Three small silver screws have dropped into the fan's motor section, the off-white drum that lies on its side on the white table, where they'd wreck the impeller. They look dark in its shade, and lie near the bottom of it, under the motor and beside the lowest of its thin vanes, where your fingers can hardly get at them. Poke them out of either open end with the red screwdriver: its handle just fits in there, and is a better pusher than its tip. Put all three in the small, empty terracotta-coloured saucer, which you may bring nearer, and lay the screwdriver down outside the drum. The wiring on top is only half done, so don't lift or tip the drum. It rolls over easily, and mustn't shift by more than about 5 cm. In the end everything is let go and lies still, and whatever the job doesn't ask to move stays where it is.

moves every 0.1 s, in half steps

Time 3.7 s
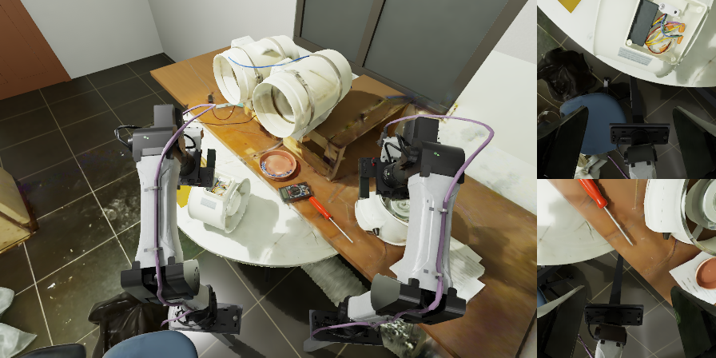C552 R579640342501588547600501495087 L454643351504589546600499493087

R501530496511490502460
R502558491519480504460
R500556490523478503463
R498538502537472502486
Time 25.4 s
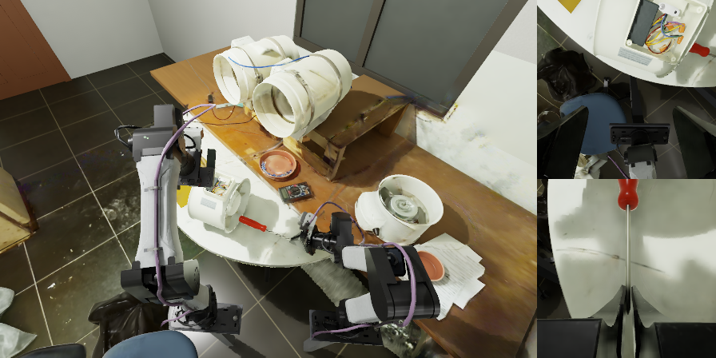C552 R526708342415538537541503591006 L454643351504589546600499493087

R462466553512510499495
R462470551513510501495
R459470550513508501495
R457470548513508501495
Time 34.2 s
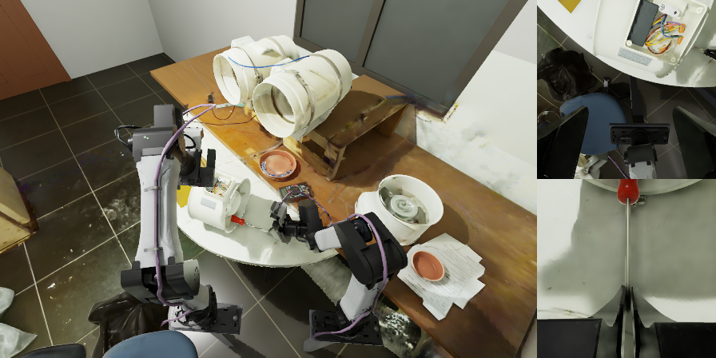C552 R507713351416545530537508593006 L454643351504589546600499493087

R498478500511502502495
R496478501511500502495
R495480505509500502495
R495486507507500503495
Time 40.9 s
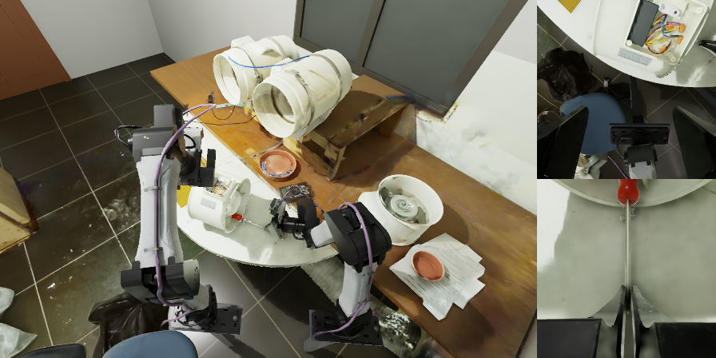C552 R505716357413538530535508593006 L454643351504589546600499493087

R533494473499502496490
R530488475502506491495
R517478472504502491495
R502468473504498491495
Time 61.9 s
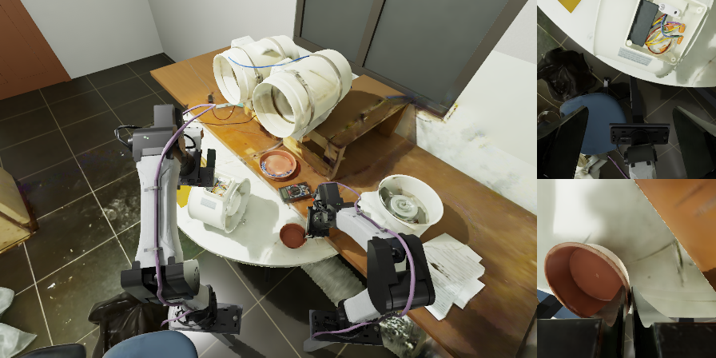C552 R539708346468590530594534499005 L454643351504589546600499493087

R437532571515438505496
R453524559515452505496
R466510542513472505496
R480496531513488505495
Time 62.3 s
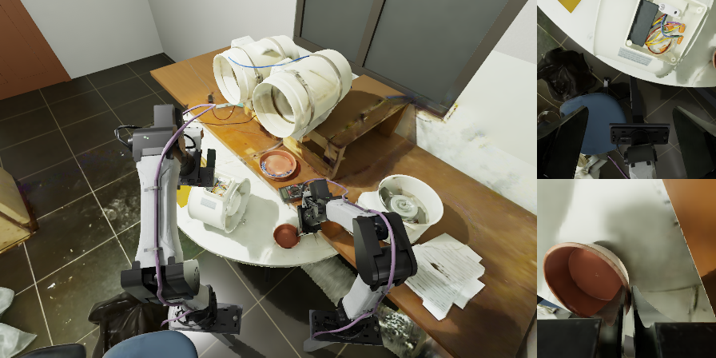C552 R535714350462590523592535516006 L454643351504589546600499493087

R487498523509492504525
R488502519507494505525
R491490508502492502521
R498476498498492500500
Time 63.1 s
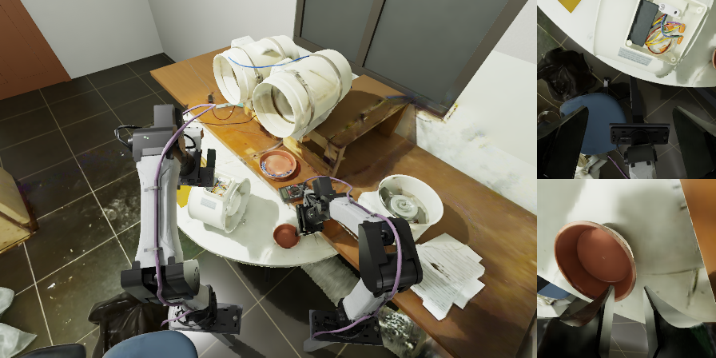C552 R536707348460589522591536523030 L454643351504589546600499493087

R454438553544464513500
R440458556546458513500
R429464558550452514500
R423466559552450515500
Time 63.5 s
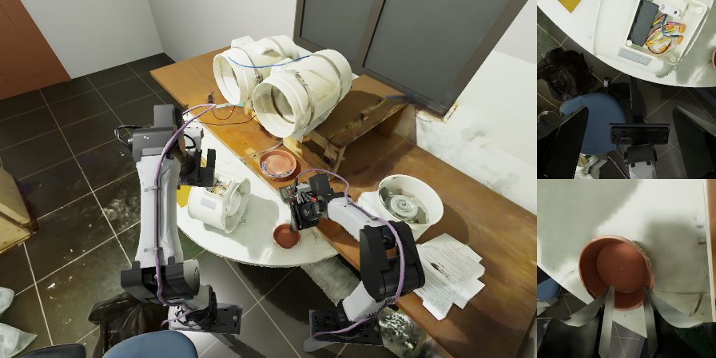C552 R529704352451583527583535543030 L454643351504589546600499493087

R421464562552450515500
R421464562552450515500
R421468560550450516500
R419466560550450516500
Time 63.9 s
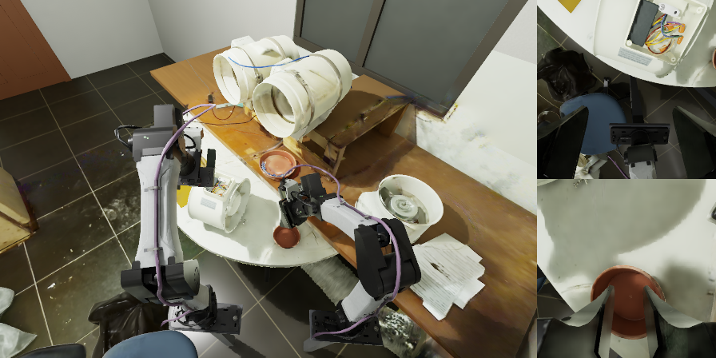C552 R520703356440575529569530566030 L454643351504589546600499493087

R417464561553448517500
R412460560553448519500
R412460558554448521500
R412460556554448523500
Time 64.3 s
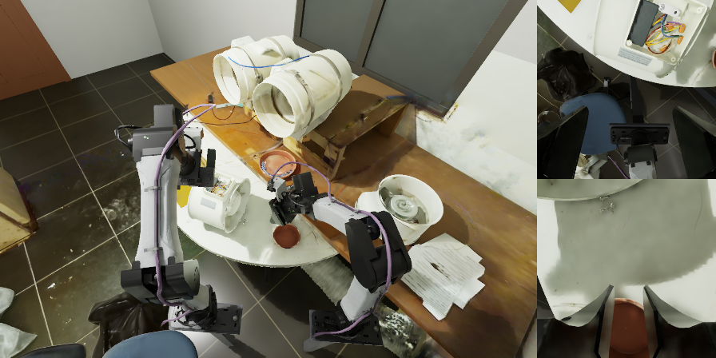C552 R510702361429566526550521584030 L454643351504589546600499493087

R411462554554450525500
R413464551555450529500
R412468547554450531500
R413470543554450533500
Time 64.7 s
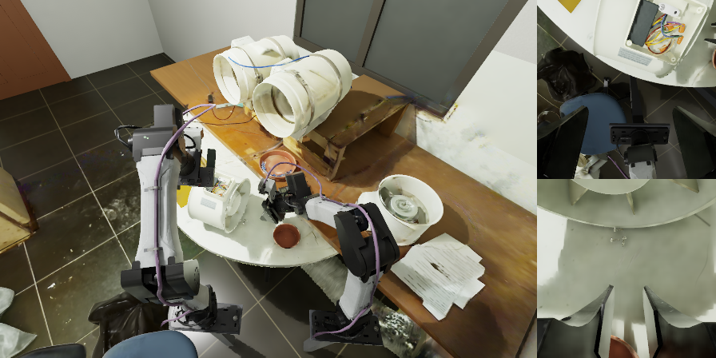C552 R501703365418554519530511595030 L454643351504589546600499493087

R412476539551452536500
R413482535551452538500
R428496528537462529500
R443500522527472521500
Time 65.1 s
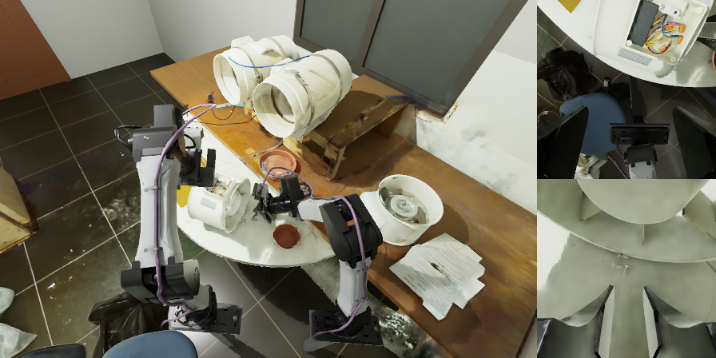C552 R492708367410543510512502599030 L454643351504589546600499493087

R455500520519482514500
R461498519517486511500
R467496519514488509500
R471496516512492508500
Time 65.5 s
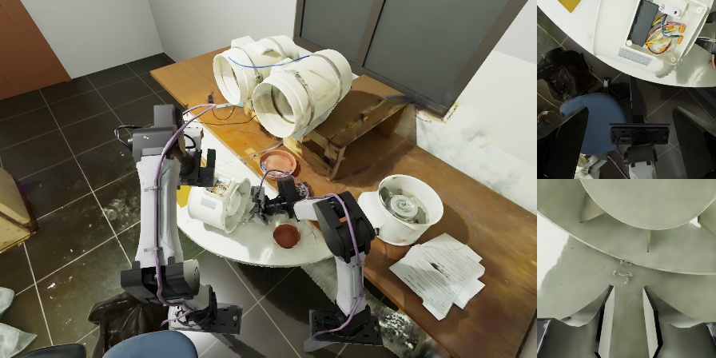C552 R489711367409541506507501600030 L454643351504589546600499493087

R472496514509494506500
R474498512509494504500
R476502511507496503500
R476504513505498503500
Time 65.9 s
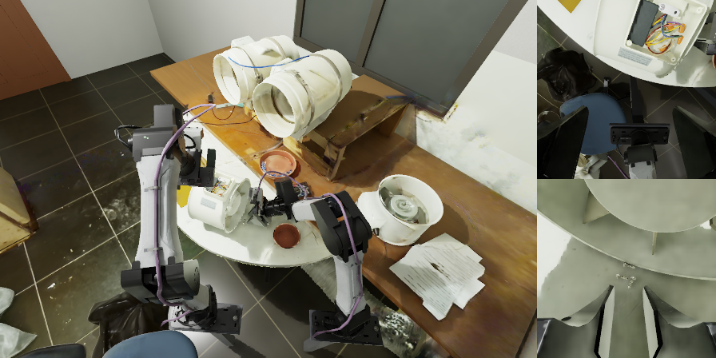C552 R487713366409541504506502600030 L454643351504589546600499493087

R479506515504500501500
R479502517
R482496520507500503500
R485492524507502503500
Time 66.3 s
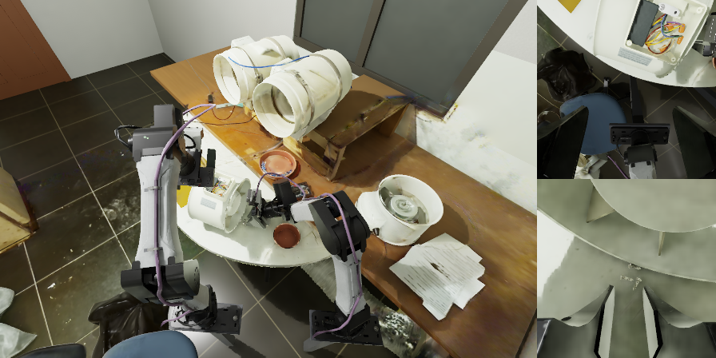C552 R486714365409542503505503600030 L454643351504589546600499493087

R485492524507502503500
R485494524507502503500
R485494524507502503500
R488494519507500503500
R492494512
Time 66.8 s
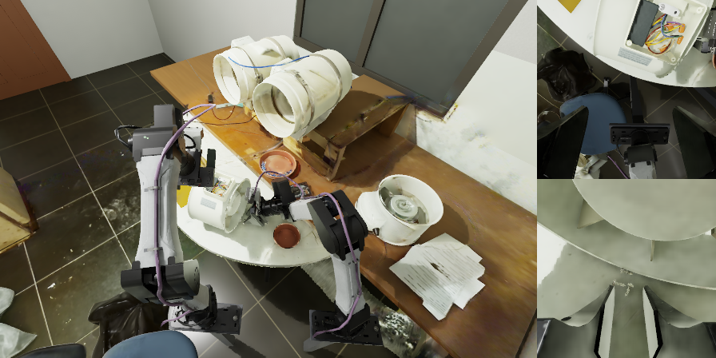C552 R485713367409541504506502600030 L454643351504589546600499493087

R495496507
R499498504
hold
hold
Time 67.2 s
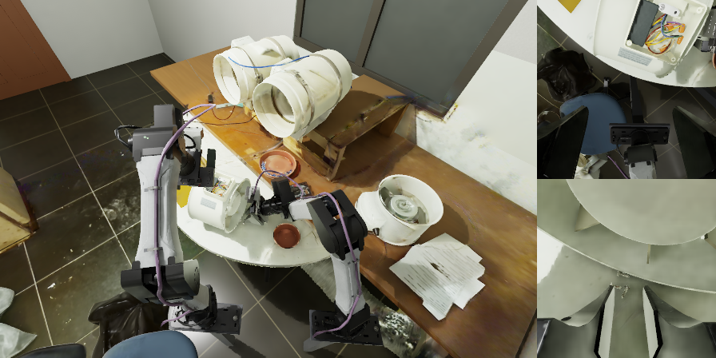C552 R485713368409541505506501600030 L454643351504589546600499493087

hold
R500508498500500500494
R497514497498500498494
R499520494496500499494
R500522492
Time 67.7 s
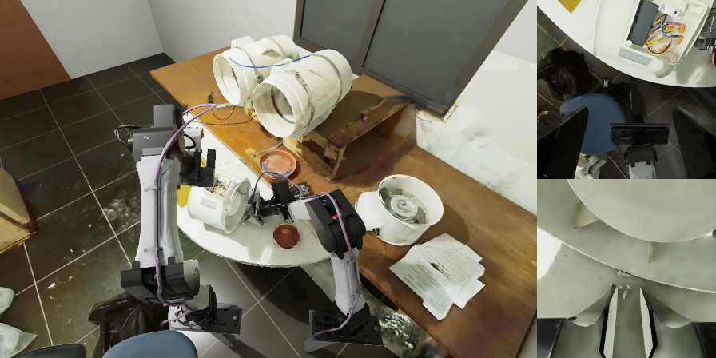C552 R484715367409541504505501600023 L454643351504589546600499493087

R503520493495500497500
R503518493495500497500
R505516493495500497494
R505516493495500497494
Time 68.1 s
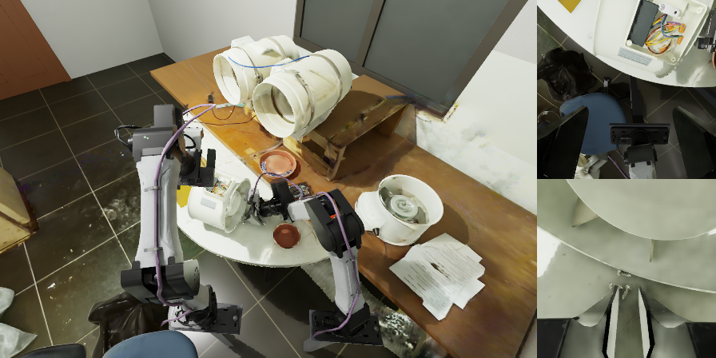C552 R484716368409541504505502600019 L454643351504589546600499493087

R505516493495500497500
R505516493495500497500
R505516493495500497500
R504516491495500497500
R504514491495500497495
R506514491495500497495
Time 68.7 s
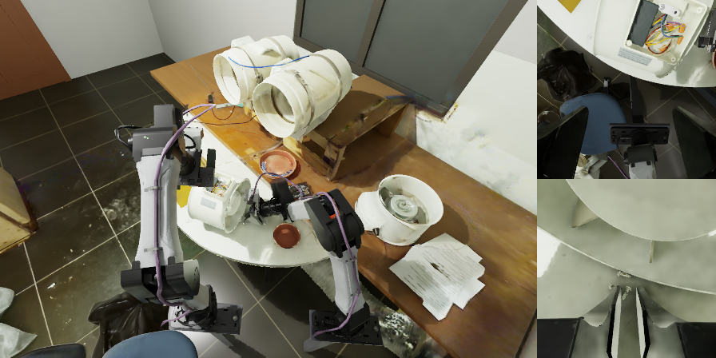C552 R484716368409541504505502600015 L454643351504589546600499493087

R507514492495502497500
R507514492495502497500
R507514492495502497500
R507514494495502497500
R507514494495502497495
R507514492495502497495
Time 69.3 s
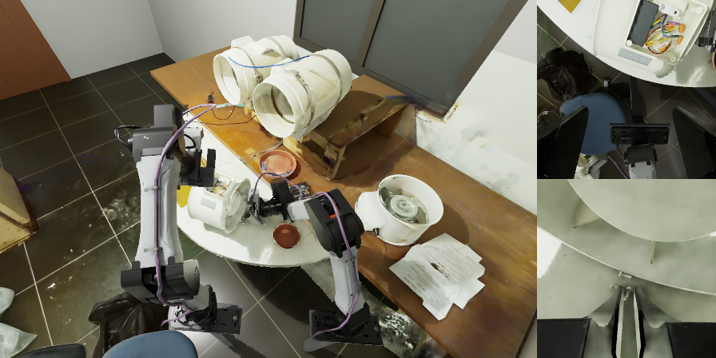C552 R484716367409540503504502600009 L454643351504589546600499493087

R507514494495502495494
R507514494495502495495
R507514492495502495495
R507512492495502497500
R505512493
R507512492495502497500
R503492497500502498504
R502470500504502501500
R512466499
R522462497504506501500
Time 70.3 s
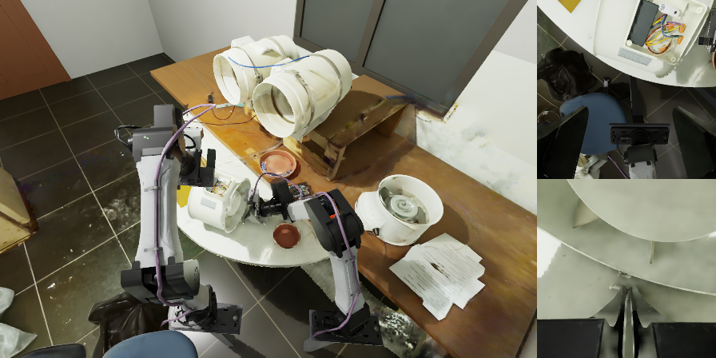C552 R484716367409541504505501600004 L454643351504589546600499493087

R528458496504506501500
R528458498504506501500
R526454505505506503500
R526452505507506505500
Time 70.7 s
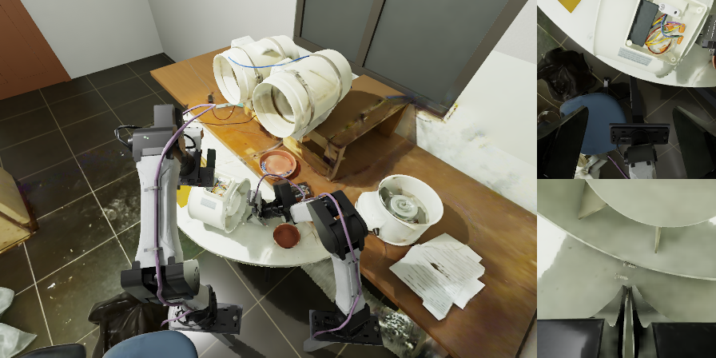C552 R487716366410542505507502600004 L454643351504589546600499493087

R526450505507506505500
R524448505507504505500
R518448508508504507500
R512448510509502506500
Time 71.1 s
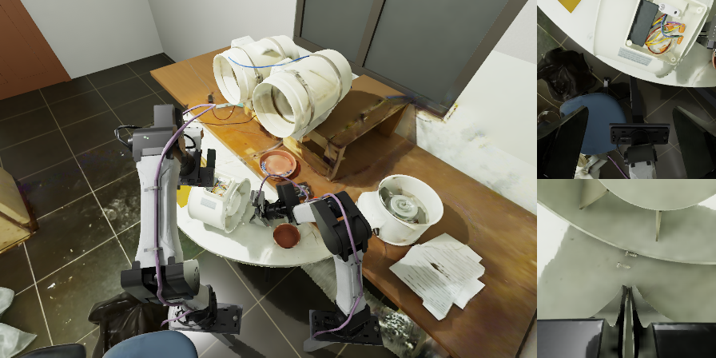C552 R490716365410543507509504599004 L454643351504589546600499493087

R508448509509502506500
R506448509510500508500
R504448511510500508500
R504448511510500508500
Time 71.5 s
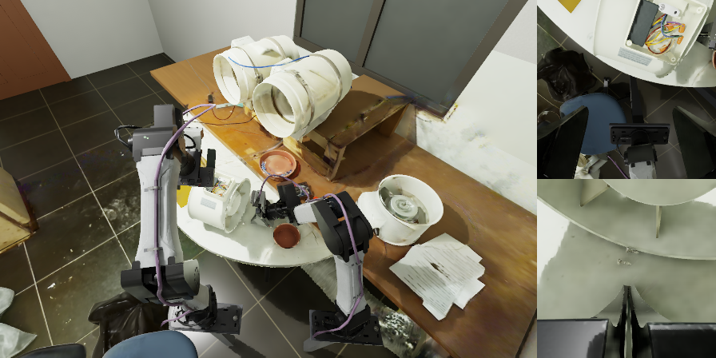C552 R491716365410544507510504599002 L454643351504589546600499493087

R501448512510500508504
R496452511512498508500
R493464508509498506500
R493482504505498505500
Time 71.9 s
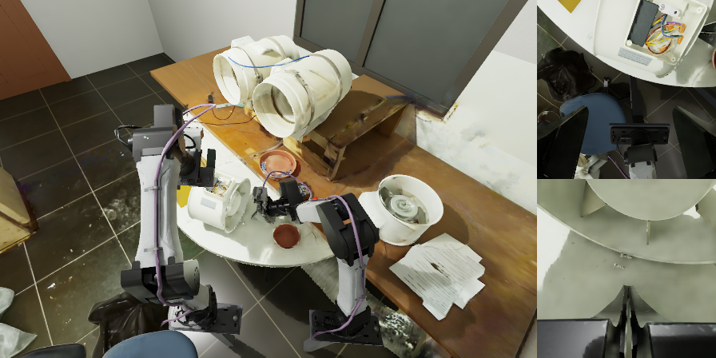C552 R491710366410542510511501599002 L454643351504589546600499493087

R494494501
R494496501
R496496501
R496496501
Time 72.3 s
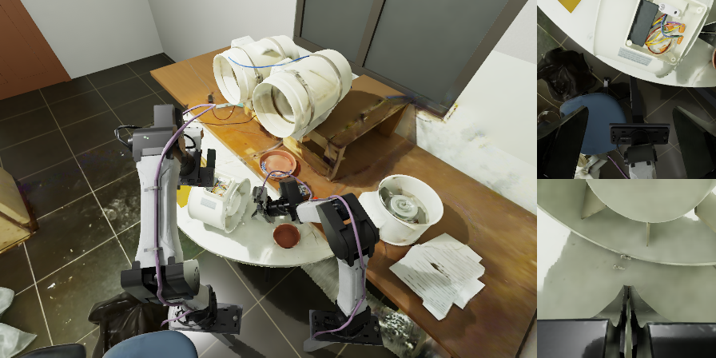C552 R491710366409541510511500599002 L454643351504589546600499493087

R496496501
hold
hold
hold
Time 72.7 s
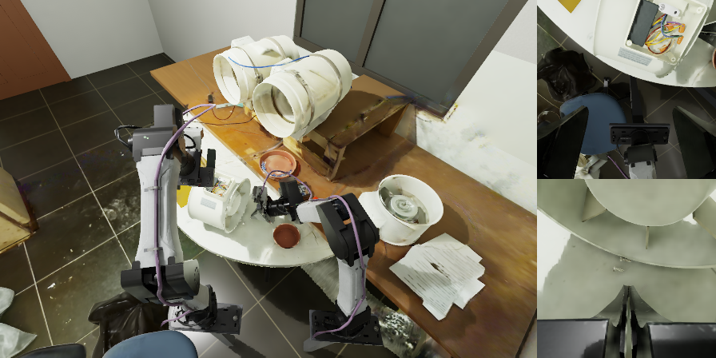C552 R491709366409540510510500599002 L454643351504589546600499493087

hold
hold
R528502486499508494500
R554500474496516489500
R571496469497520484500
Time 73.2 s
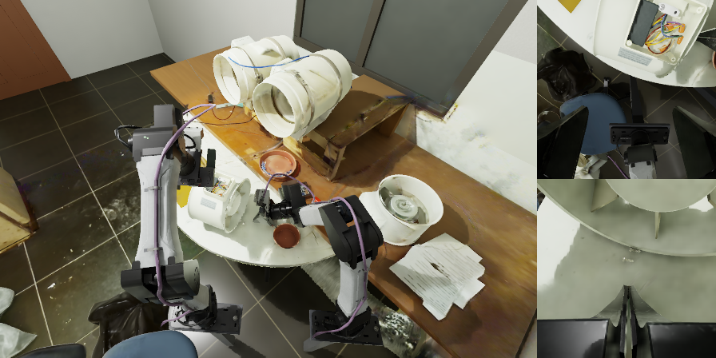C552 R495710362410542511512502599002 L454643351504589546600499493087

R578486473499524484500
R581488468496524482500
R580500463494522483500
R581504460494522481500
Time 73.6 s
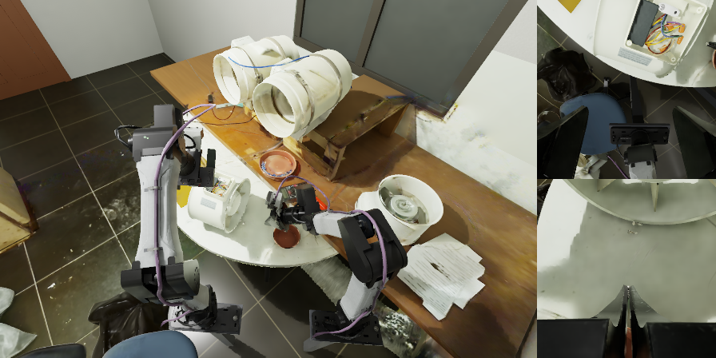C552 R506705357413545520523501597002 L454643351504589546600499493087

R585504459493522479500
R580504461494520481500
R573522468495518477500
R567544469494514473500
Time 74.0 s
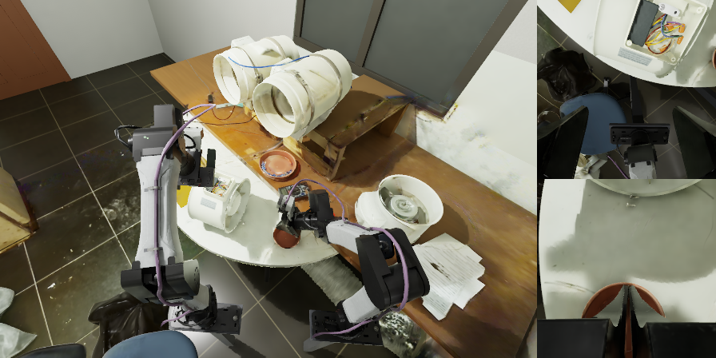C552 R516703352418550527532501595002 L454643351504589546600499493087

R545572472490508473500
R526584476488502474500
R513568483490500482519
R509556484491498486519
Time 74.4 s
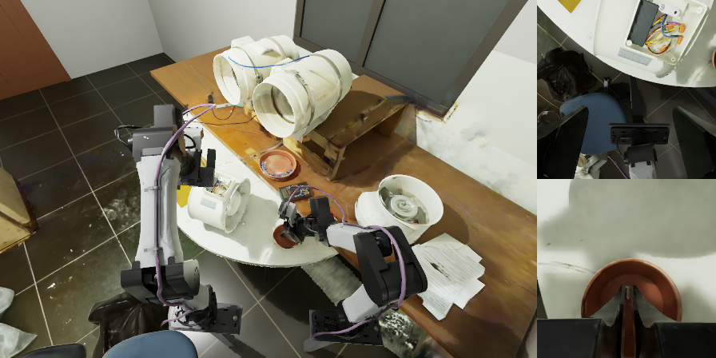C552 R520711349422557526534504594013 L454643351504589546600499493087

R503536483492498491514
R499526484493496495500
R494476499500498508500
R490426512507498521500
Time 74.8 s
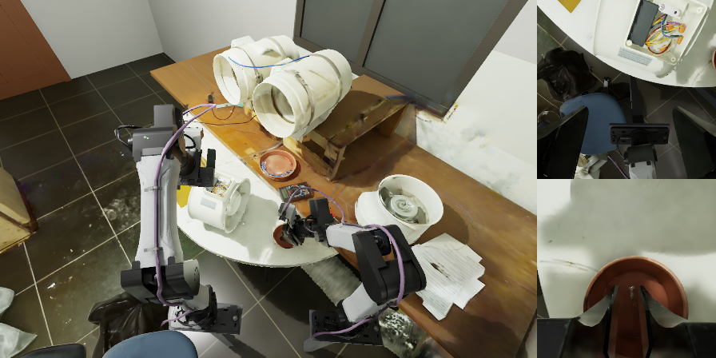C552 R519711348421556525534506594020 L454643351504589546600499493087

R467416527514498526517
R448416544518498525517
R434436553519498523511
R422460557516498517500
